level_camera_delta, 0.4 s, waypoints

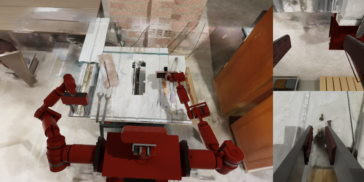R 242 1138 809, -1 71 71, 100 1 1, 18. L -390 1069 416, -2 95 -31, 100 0 -5, 80. Camera 1156, 1 88 48, 100 -1 0

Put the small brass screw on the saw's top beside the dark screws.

R500490494499500500498 L500500500500500500499
